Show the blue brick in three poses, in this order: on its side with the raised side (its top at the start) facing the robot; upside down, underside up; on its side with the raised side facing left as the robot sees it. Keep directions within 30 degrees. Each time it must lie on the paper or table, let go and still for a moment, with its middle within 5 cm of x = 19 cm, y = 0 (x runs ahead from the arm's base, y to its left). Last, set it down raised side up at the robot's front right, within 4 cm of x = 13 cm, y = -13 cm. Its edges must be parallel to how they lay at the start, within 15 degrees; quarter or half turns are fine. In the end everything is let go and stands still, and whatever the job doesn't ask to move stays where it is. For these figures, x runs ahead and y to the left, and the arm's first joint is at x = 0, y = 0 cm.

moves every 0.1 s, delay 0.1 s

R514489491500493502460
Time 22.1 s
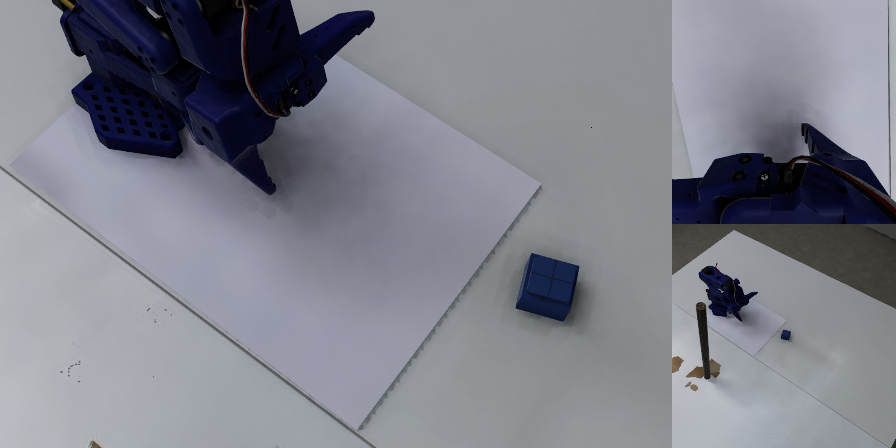C563 R497629323517597483430500428114

R529478482500486504460
R535483479499487501460
R535493482499489500474
R533496483499490501486
R534496483499491500495
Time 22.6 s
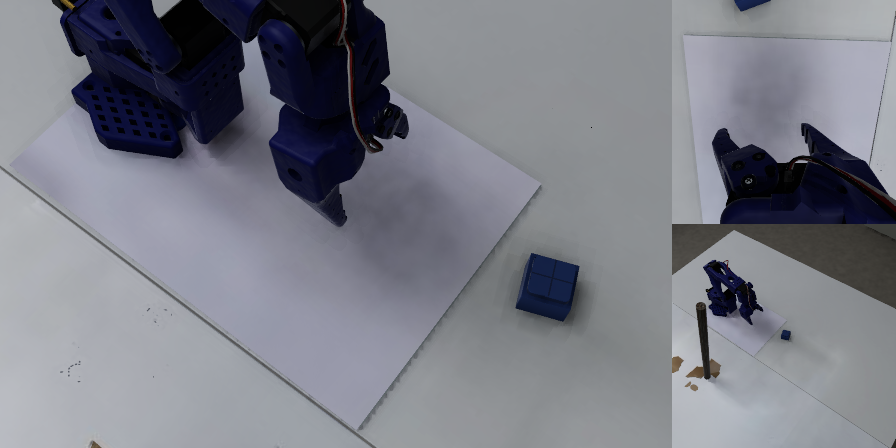C563 R510624313512599489444498417058

R535496484498491499500
R535497485498490499500
R532497488499491500500
R528497491500493501500
R523497494500493501500
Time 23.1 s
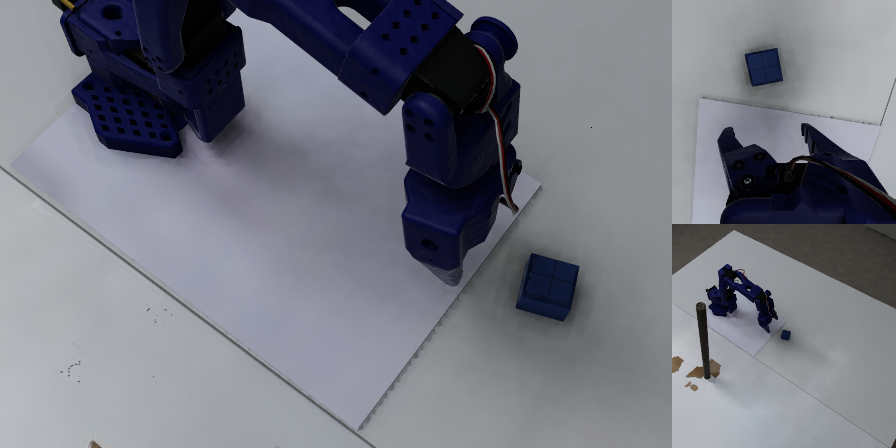C563 R526624304512599490455496411058

R519497495499494500500
R516498497499495499500
R513498499499495500500
R511497500500495501500
R511497500500495500500
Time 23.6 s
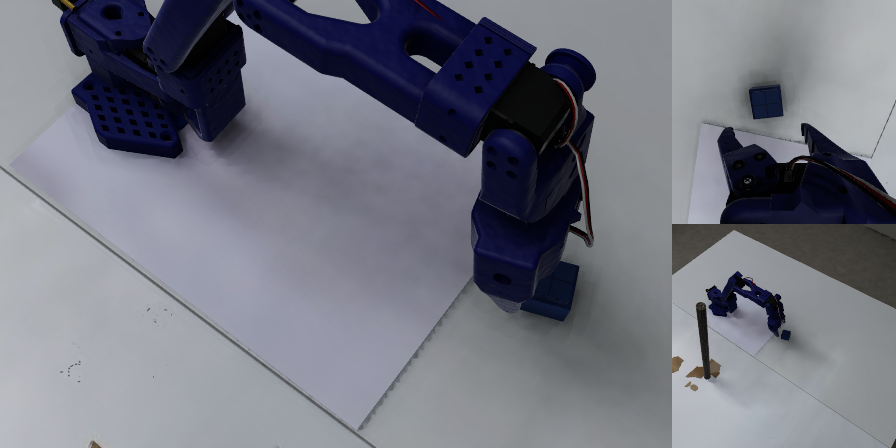C563 R532624301511599491462496408058

R511497500499495500500
R510498501499495500500
R510498501499495500500
R508498501500496500500
R505497502499497499500
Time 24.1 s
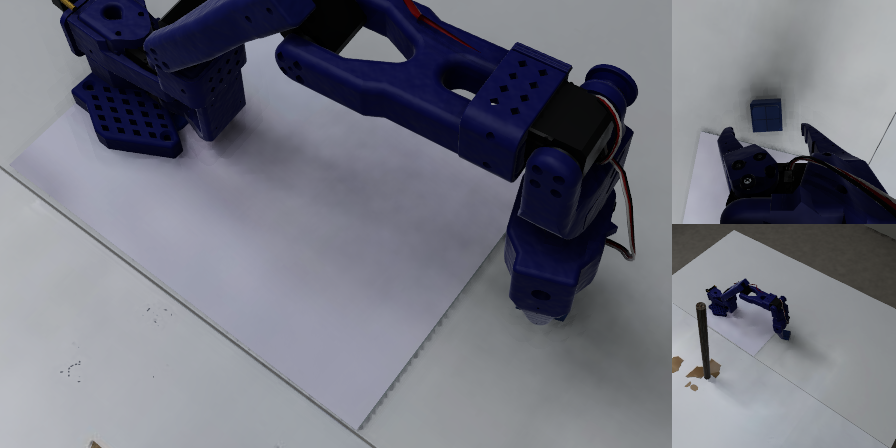C563 R536625299510599492467496406058

R503497504
R503498504
R503497504
R503498504
R503498504
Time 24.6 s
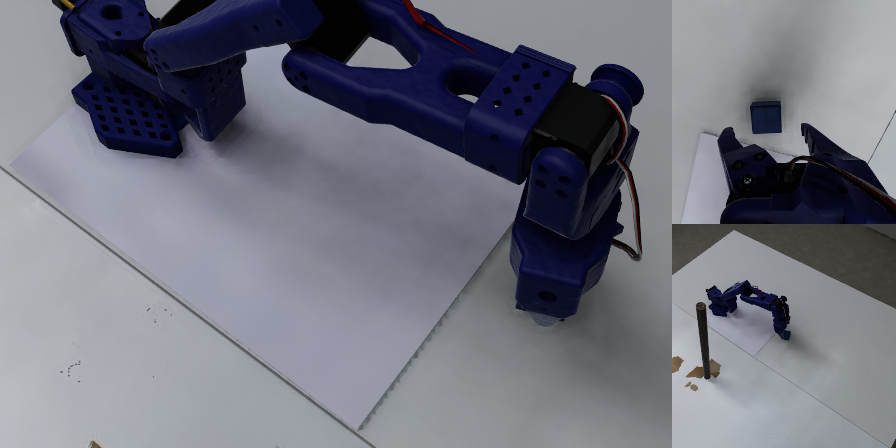C563 R536624299510599492467496406058

R503498503
R503498504
R503499504
R503498503
R503498503
R503498504
R503498504
R504502506500498500500
R505506508501499501500
R504505508
R503505505
R503506504501499501500
R503506504
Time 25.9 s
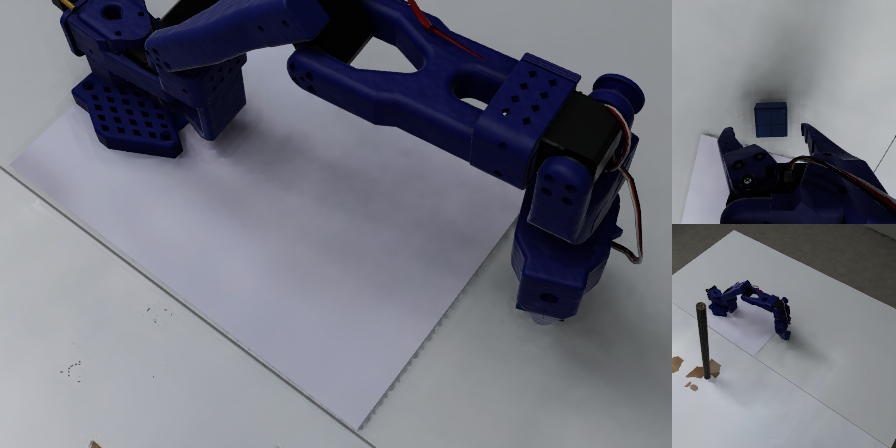C563 R536628301508599494469496405058

R504506504
R503505504501499501500
R503506504
R503503504
R503499504
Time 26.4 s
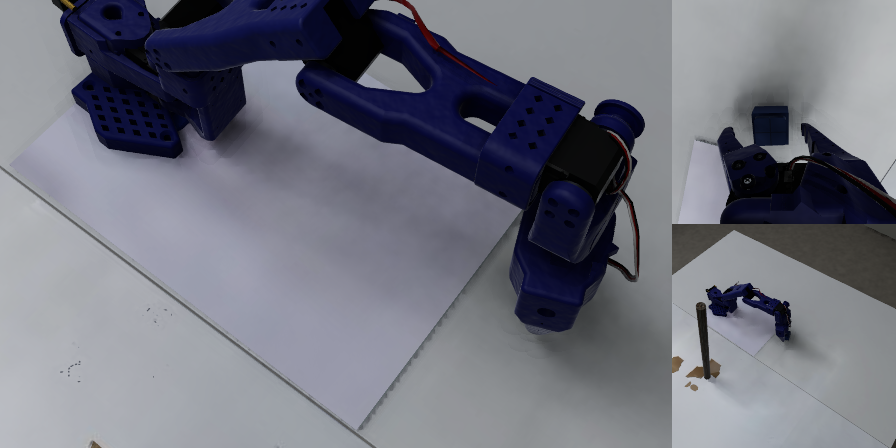C563 R536631301505600495469497405058

R503498504
R504498504
R504498504
R503498503
R503498503
R504498504
R504498503
R503498503
R503498503
R503498503
R503498503
R504498504
R506498508500500500460
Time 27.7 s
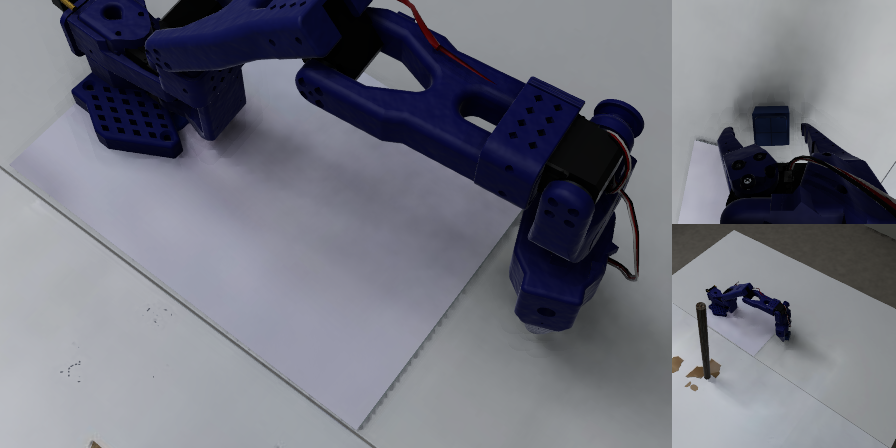C563 R536631301505600495469497405058

R508498513501500500460
R506498510500499500469
R503497505500499499484
R503491504499499498484
R503484503498499497484
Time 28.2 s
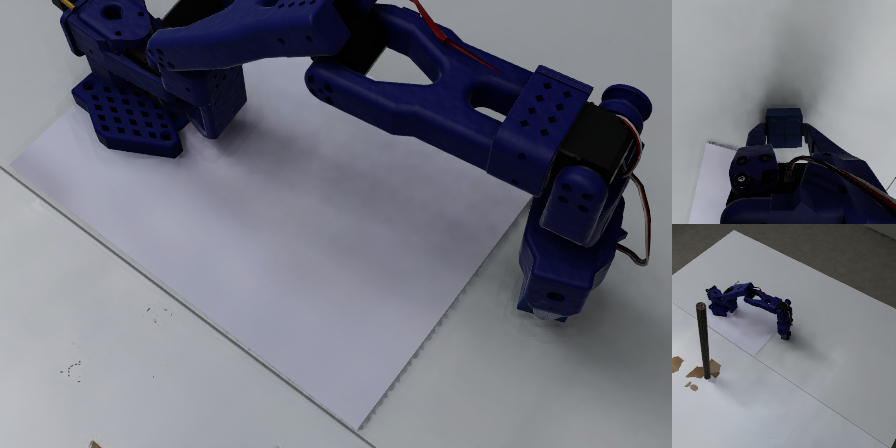C563 R538630303507600495469497405030

R501482503495501491490
R500482503492503485490
R498492504496503492490
R499499503
R501499502
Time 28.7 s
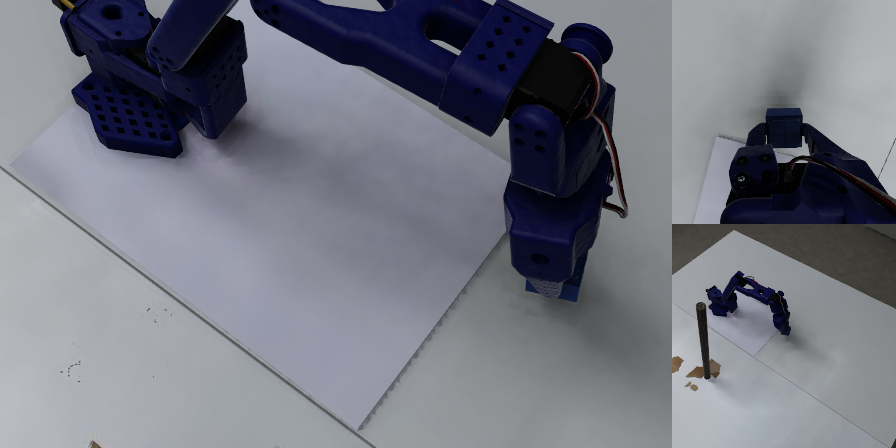C563 R537624304519597487466495406030

R502499502
R502499502
R502499502
R501499502
R501499502
R502498502
R502498502
R502498502
R502499502
R502498502
R498498500496503492490
R494498498493505486490
R489498498493507485490
R487499497493508485490
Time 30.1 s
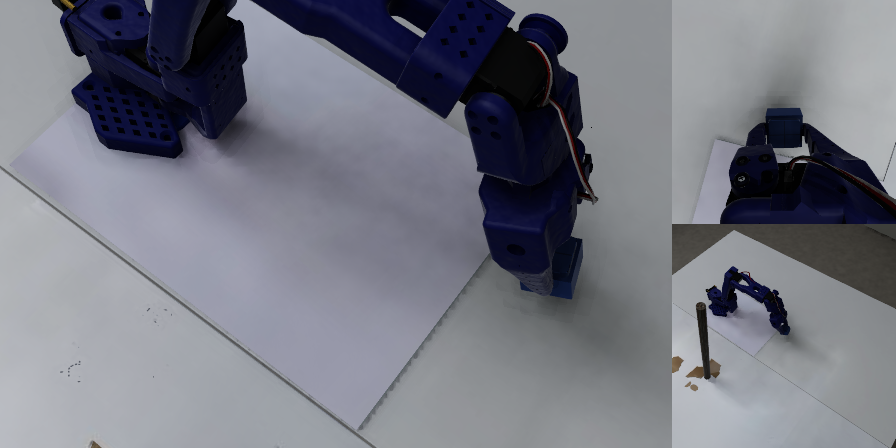C563 R536624304533592479462493408030

R485499494493509486490
R485499494493509486490
R485498495493509485490
R485498496493509485490
R485499496492508485490
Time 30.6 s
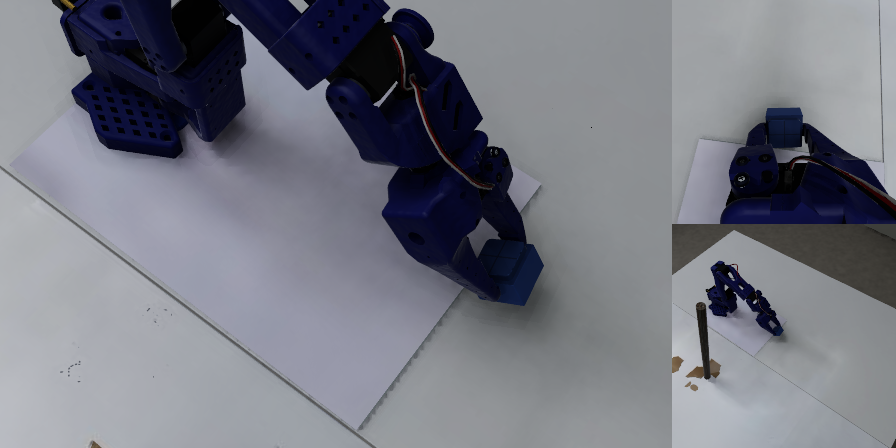C563 R529624302552576461447492415030

R485499496492508485490
R487499496492508485490
R488499497492507485490
R489501498492506485490
R491503498492506485490
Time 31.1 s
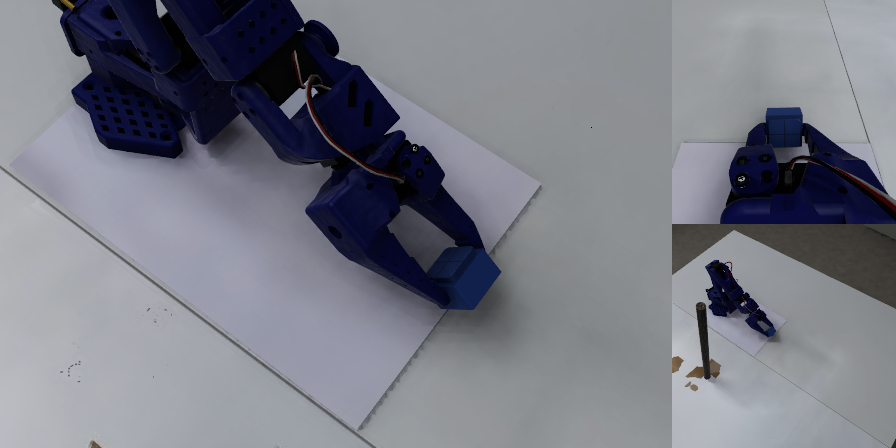C563 R523623301566549442436494423030

R493507498494505487490
R495507498494503489490
R496507499495503491490
R498506498498502495490
R500506497
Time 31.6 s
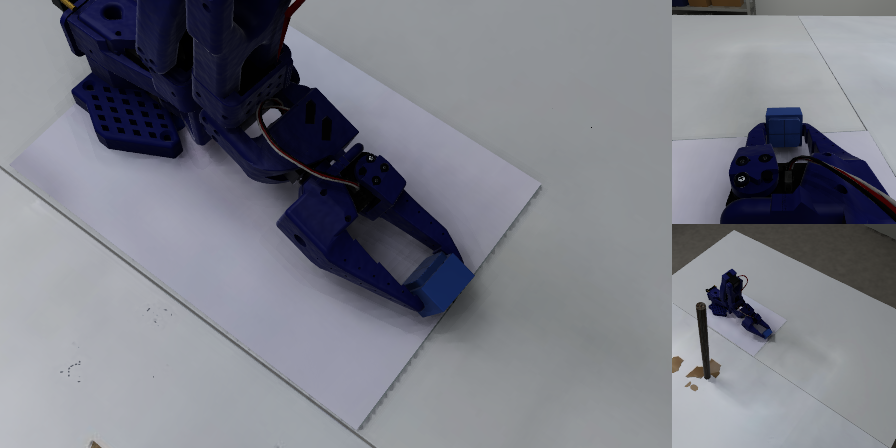C563 R520628302569535437433498426030

R502504496499501497490
R501502497
R500501497
R500500498
R500500498
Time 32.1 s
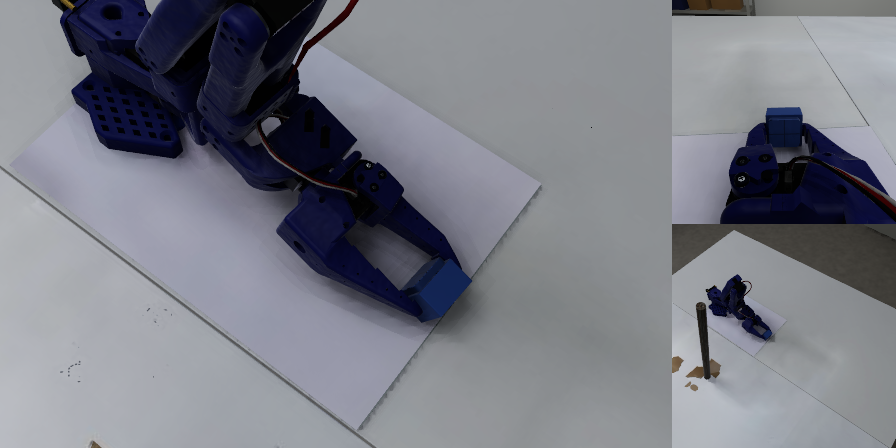C563 R520628301570532436433498426030

R500500497
R500500497
R500500498
R500500498
R500500497
R500500497
R500500498
R500499498
R500500497
R500500497
R497500495501503499527
R495499491500505499527
R497496493505504504520
R499492497511502510505
R499491499512501511500
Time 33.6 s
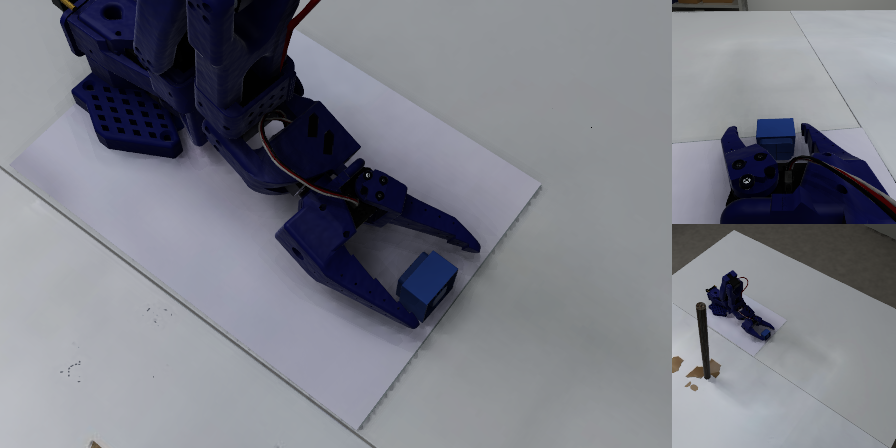C563 R520627299565541436430498428055

R498494500512501511500
R500496499511501511500
R501496497511501510500
R502495497510501510500
R502495498511500511500
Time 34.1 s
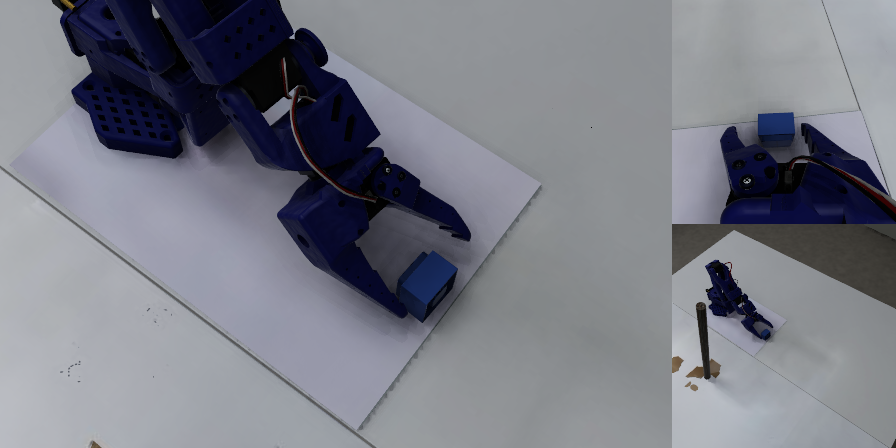C563 R518628301550571451431498428055

R501496499511500511500
R501497499511501511500
R501498499511500511500
R502497499511500511500
R502497500511500512500
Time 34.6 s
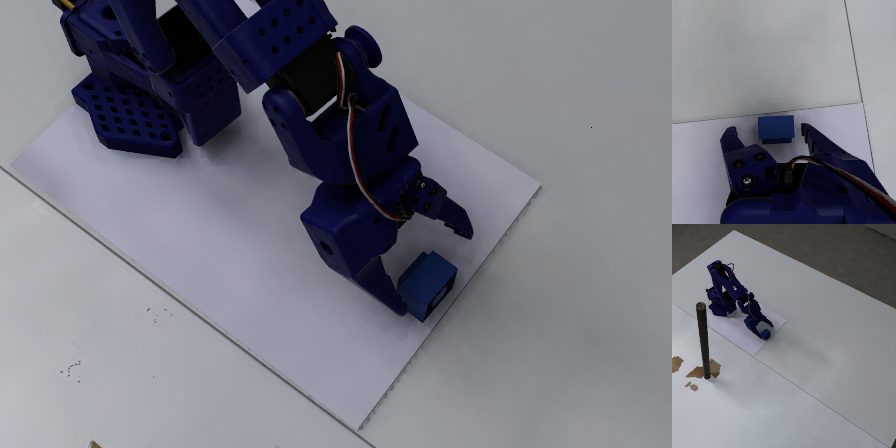C563 R517628301531590469431499428055

R502497500511500511500
R502497500511500511500
R502497500511499512500
R502498500511499512500
R502499500511499511500
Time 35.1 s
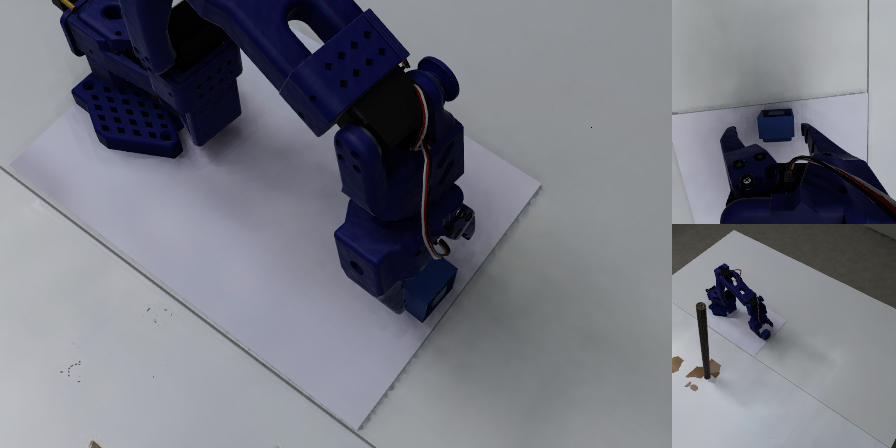C563 R517628302508599491431499428055

R502500500511499511500
R502501501511499511500
R502503500510499511500
R501504500510499510500
R502502500506499506500
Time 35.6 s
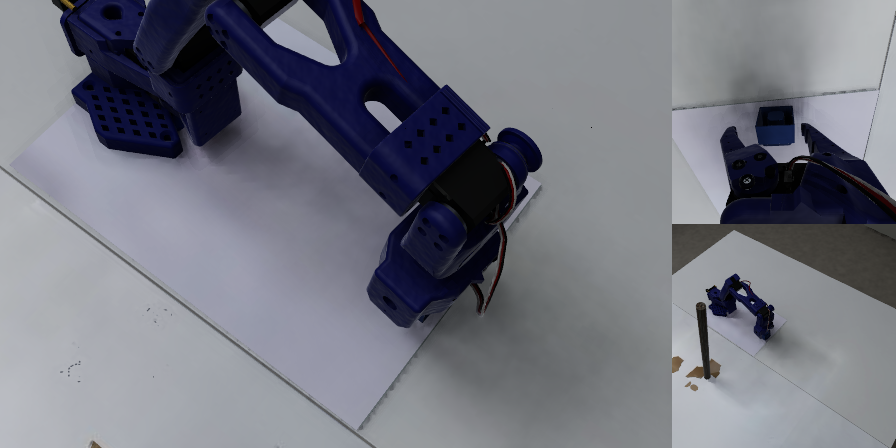C563 R516630302485598514431500427055

R503499499
R502498500
R502498500
R502498500
R501498500
hold
R502499500
R501499500
R501498500
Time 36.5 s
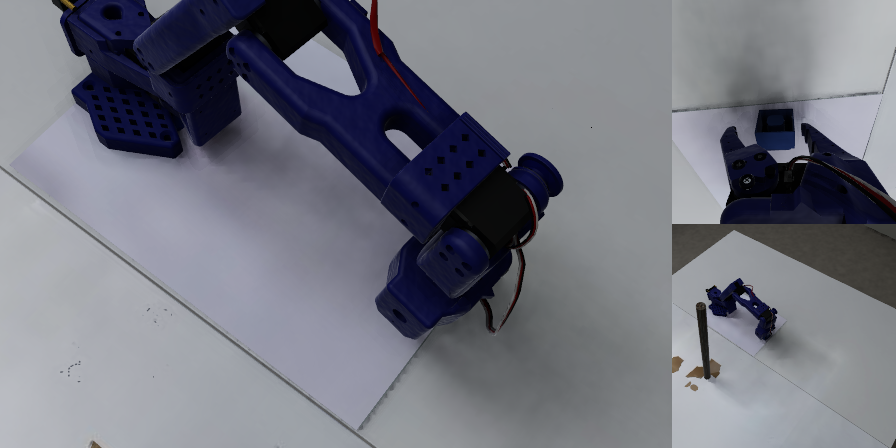C563 R516631302483597515432500427055

R502498500
R502498500
R501498500
R501498501
R505497504499500500460
R509496508498499500460
R507497507499498500470
R504498503499499500484
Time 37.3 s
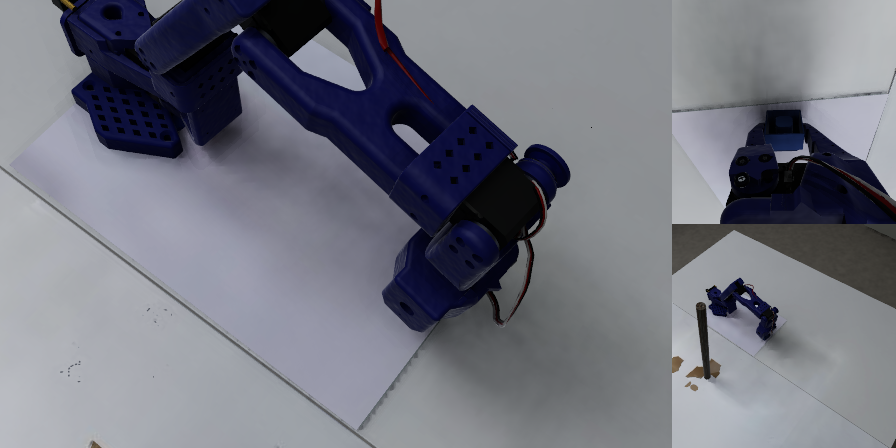C563 R518631304483597515432499426030

R503491502498500498484
R503485501496499495484
R503482499491500490490
R503484498488501487490
R502491500493500492490
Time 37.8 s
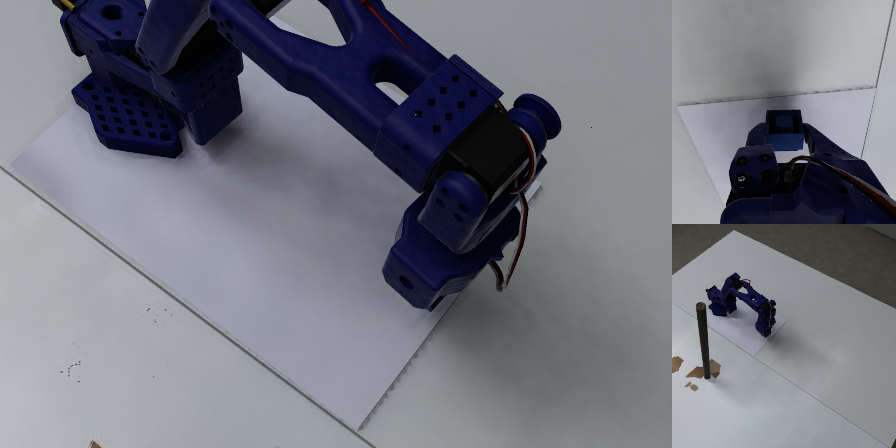C563 R519624303496600503432499427030

R501498501
hold
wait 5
R501499499495500494490
R501500498489500488490
R500500499488500486490
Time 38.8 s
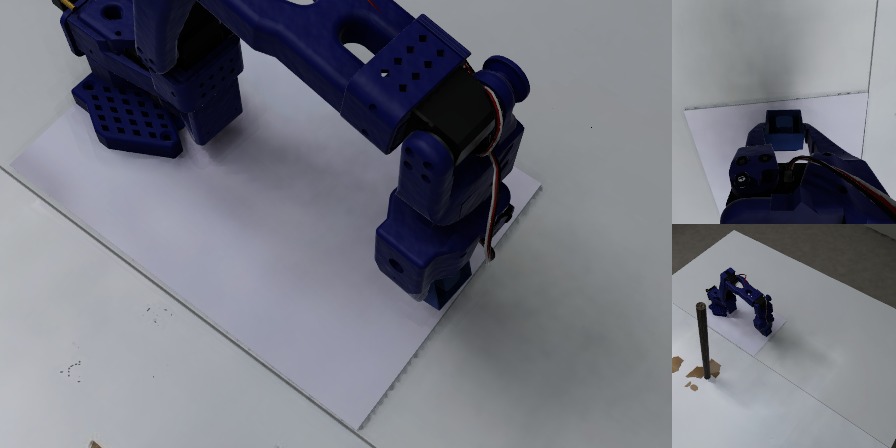C563 R520623302507599492432499427030

R500500499488500487490
R500499498488500486490
R500500497488501486490
R500500497488501487490
R499500498488500487490
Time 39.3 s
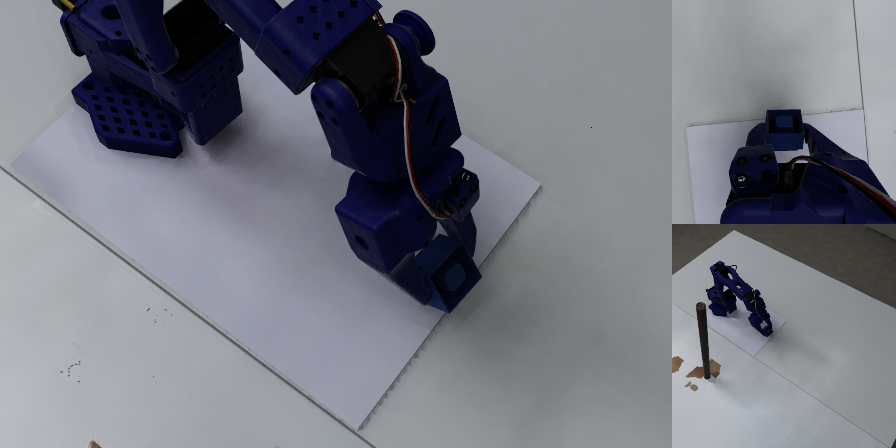C563 R521623301532590469432500427030

R499500497487501486490
R499500497487501487490
R499499498488500487490
R499499497487501487490
R499500497487501487490
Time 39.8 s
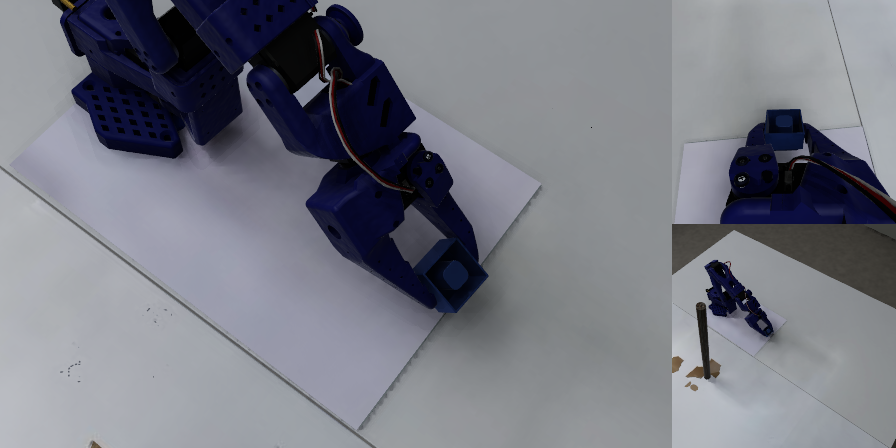C563 R522622300554567450432500427030

R498501497488501487490
R498504497488501487490
R498508497488501488490
R496512499490501491490
R496512499493501493490
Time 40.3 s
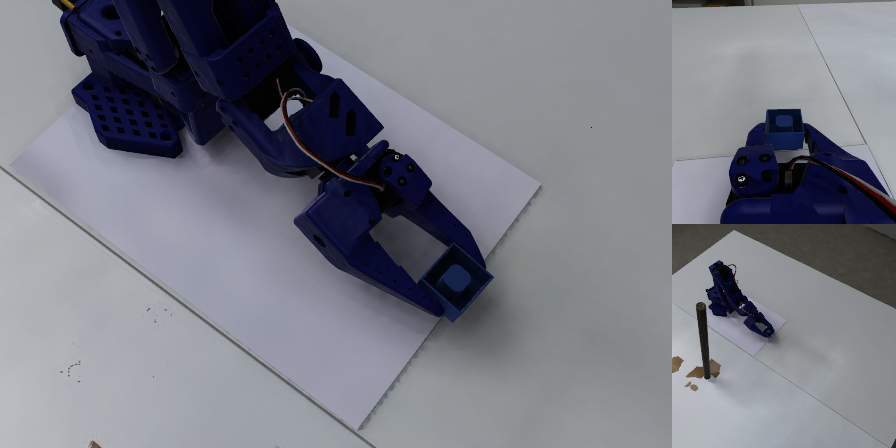C563 R523624299568537437432500426030

R497510498494501495490
R499507497494501495490
R499503496496501497490
R499503496
R499504495
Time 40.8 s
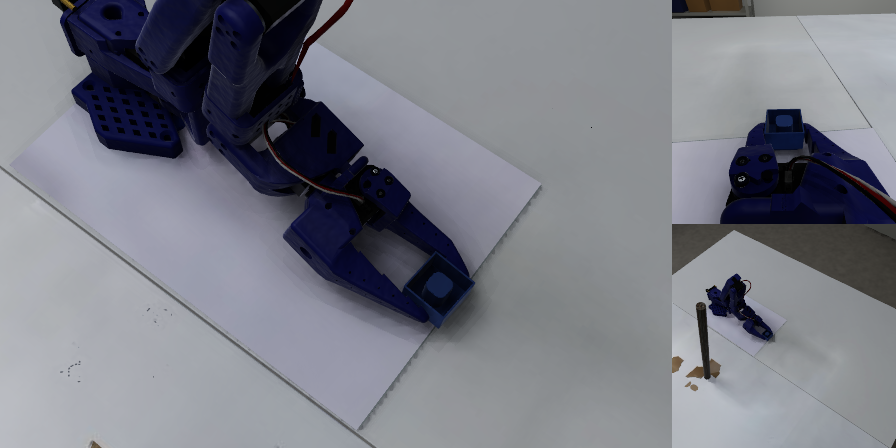C563 R521628300570531436432500426030

R499506496
R500503496
R499500496
R499500496
R499500496
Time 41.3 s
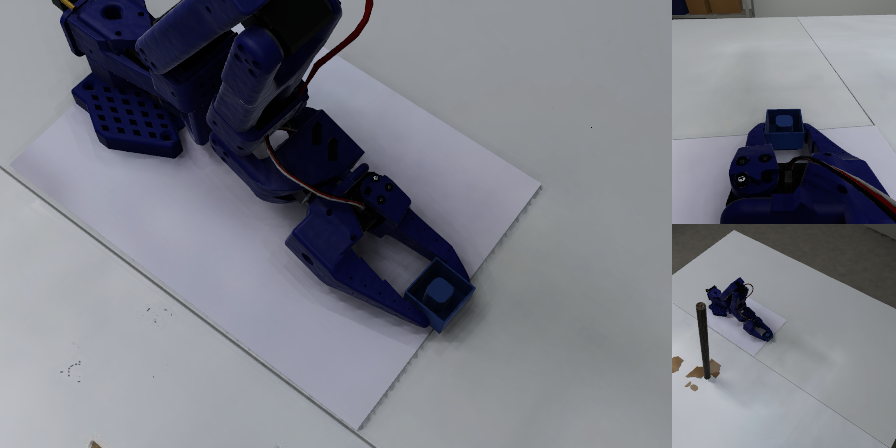C563 R521630300570531436432500426030

R499499496
R499499496
R499500497
R499500496
R499500496
R499500496
R499499496
R499500497
R499500496
R497499494499503500527
R495500492499504500527
R494499491499505500520
R496499493499503500505
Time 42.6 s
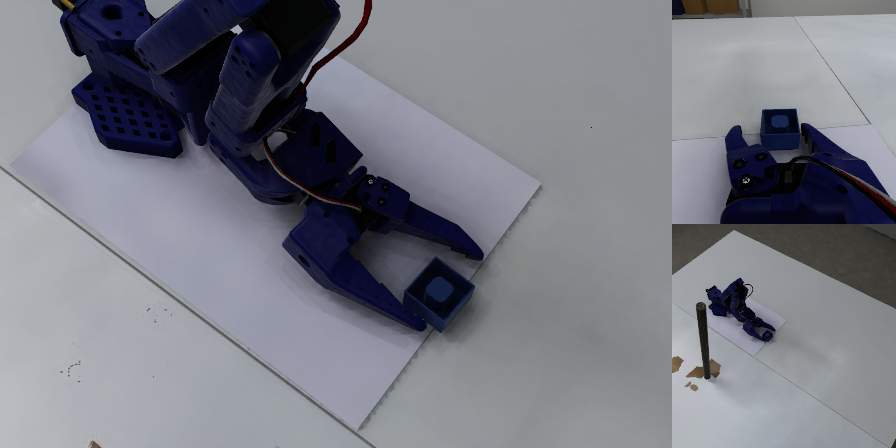C563 R520630299569531434431500428055

R498499495
R499500498
R500499499499500499500
R500498500
R501498502499499500500
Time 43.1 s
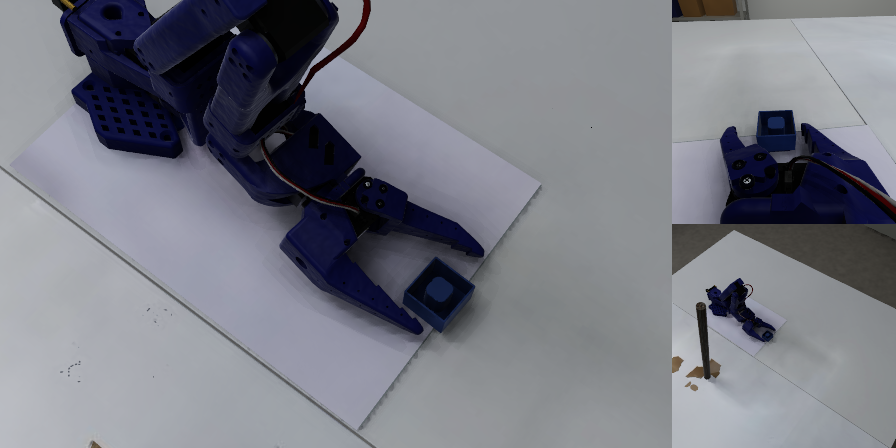C563 R520630299569529433430500428056

hold
hold
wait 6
R503500503500498500460
R507500507500495500460
R506501507500496501470
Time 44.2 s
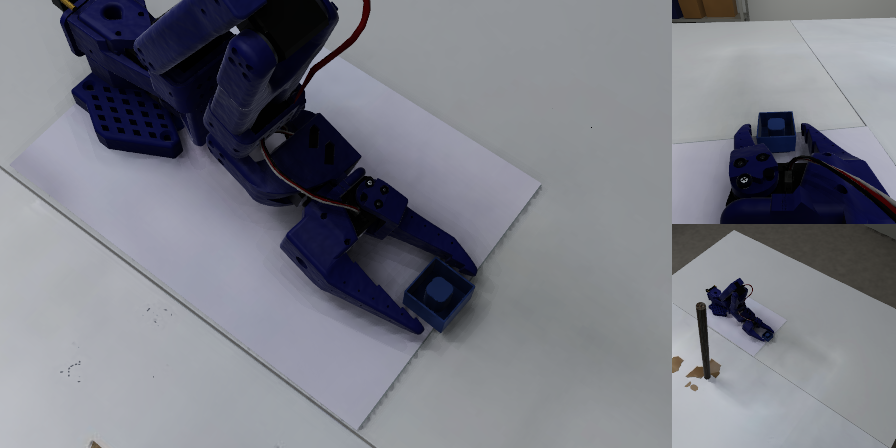C563 R521629300570529435432500427031

R503501504500498501484
R501494502500499500484
R501488502501499500484
R498489503510502502490
R495489503517504502490
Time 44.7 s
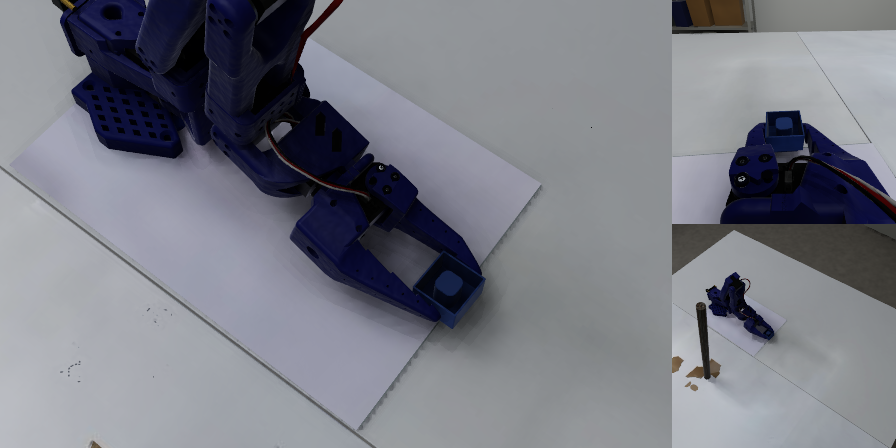C563 R522624300571530436432502427031

R496494503511503501490
R498500502503501500490
R499503502
R499503502
R499502501
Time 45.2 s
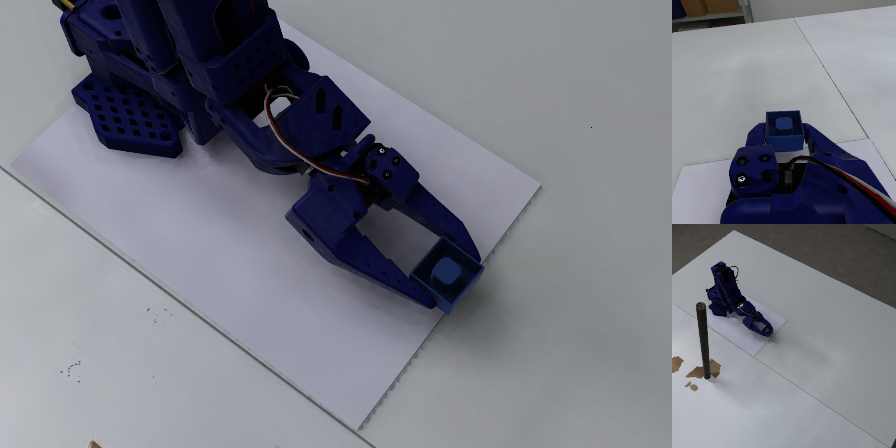C563 R522622300569535437431508428031

R498503501
R499503502
R499503501
R499503501
R499502501
R499502501
R499502502
R499503502
R498504501510503501490
R497504502518506501490
R498502501519507501490
R498501500519508501490
R499499500518509500490
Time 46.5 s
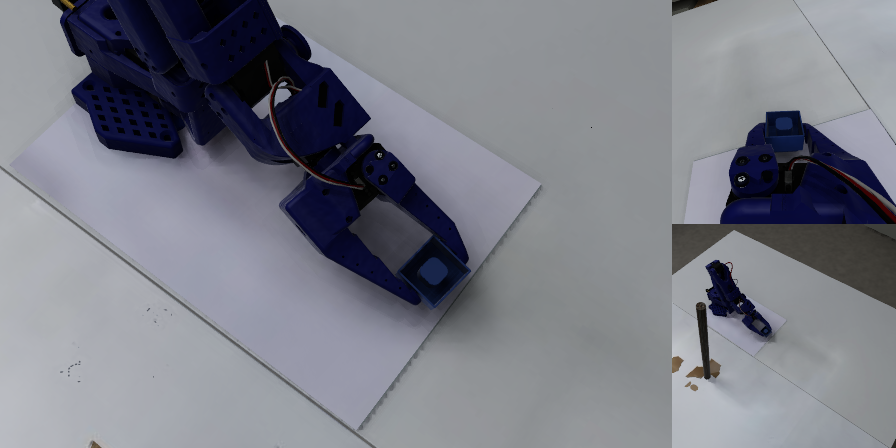C563 R520625302562554443424525440031

R499499500517509500490
R499500500516509501490
R499500500516510501490
R498499499517511502490
R498498499516511502490
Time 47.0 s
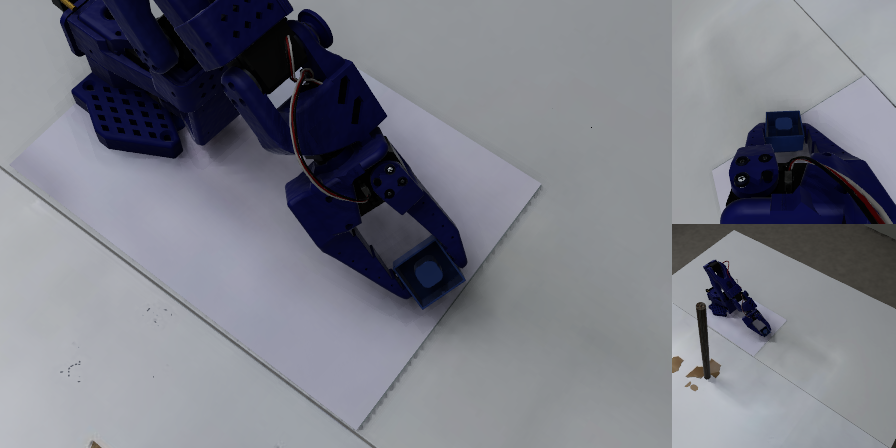C563 R519625302551572453414538465031

R498500500515512502490
R498501500515512503490
R497501500515513504490
R498500500515513504490
R498500500515514505490
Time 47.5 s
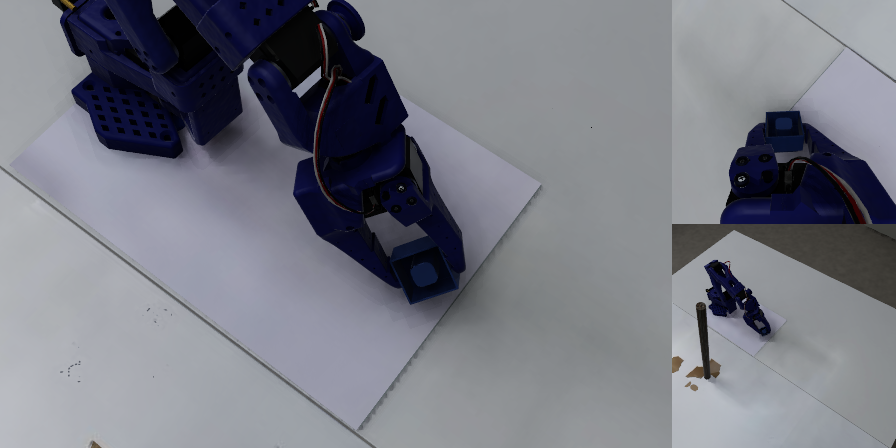C563 R518624302538586465408539495031

R497500500514514505490
R497501500513514505490
R498501500513515505490
R498501500513515506490
R497500501512515507490
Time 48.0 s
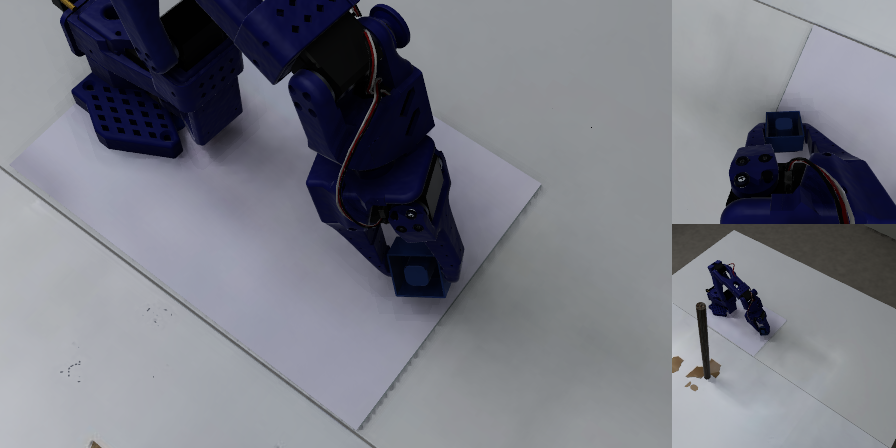C563 R517625303522595479408527528031

R498500501511515507490
R498501500511515508490
R498504500511515508490
R499506500510515509490
R498507501509513509490
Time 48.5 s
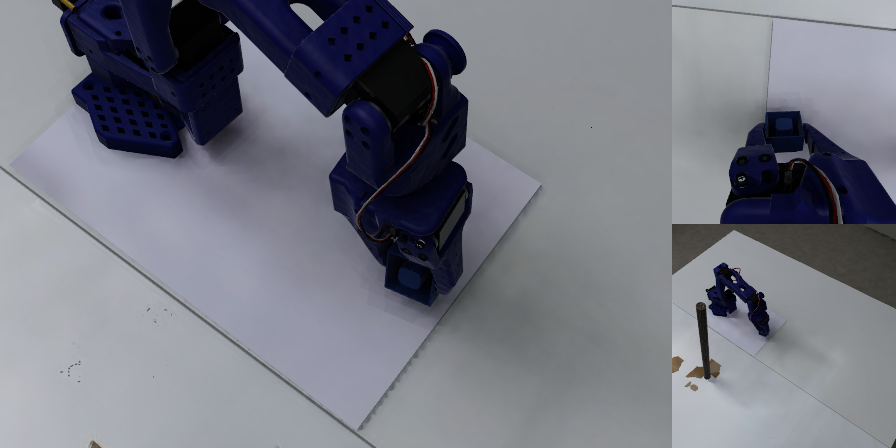C563 R516626303504600495417506556031

R499507501506511507490
R499507501505510506490
R500504501503506504490
R500504501
R500507501
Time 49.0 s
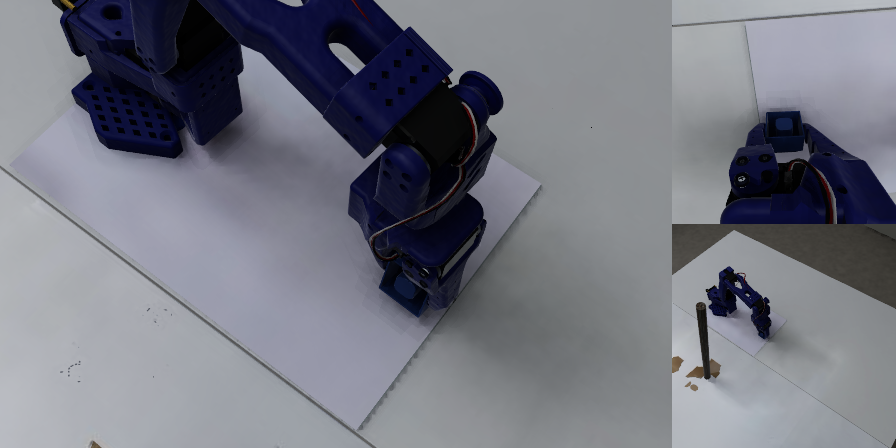C563 R516629303497600502425496566031

R500509502
R500505501
R499503502
R499502503
R499502502
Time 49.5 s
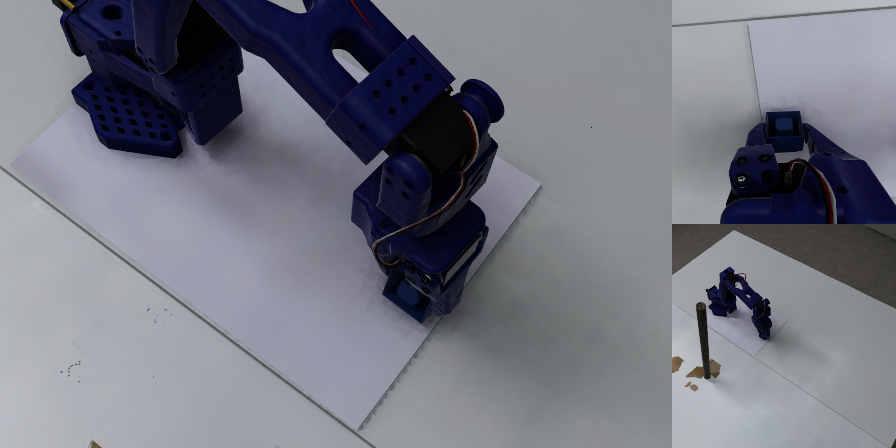C563 R516630302498600501425497566031

R499502502
R499502502
R499502502
R499502502
R499502502
R499502502
R499502502
R499502502
R499502502
R499502502
R499502502
R496502504501500502527
R494502506501500502527
R495502506501500501520
R498500503500500500505
hold
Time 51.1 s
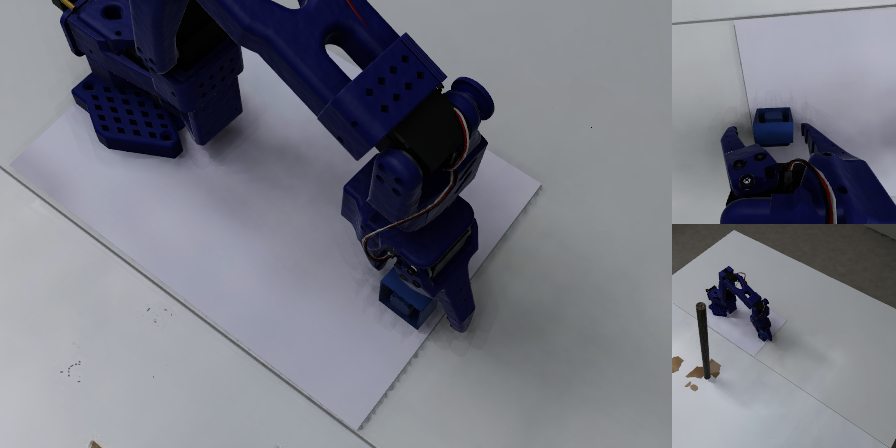C563 R514630304496600503425495566055

R500500500499500499500
R500500499499500498500
R500499498498500498500
R499499498498500498500
hold
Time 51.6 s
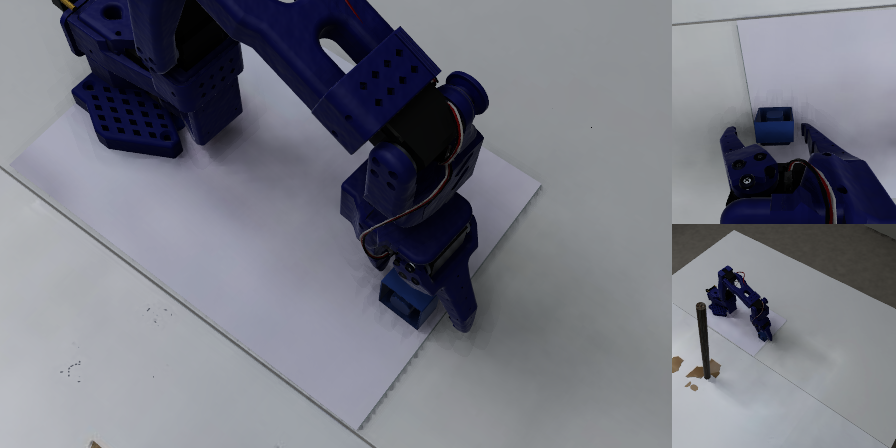C563 R515630304499600500425499566056

hold
hold
hold
hold
hold
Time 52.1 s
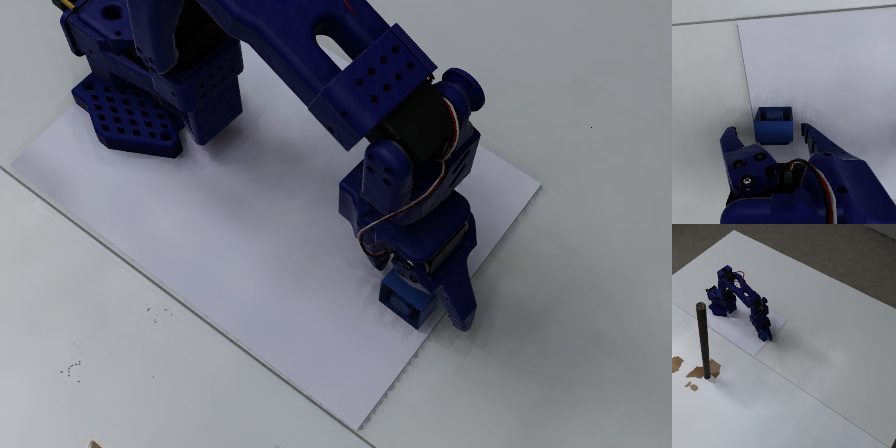C563 R515630304499600500425499566056

hold
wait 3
R502500496500500500460
R504500493500500500460
R502500495501500501470
R501499497500500500484
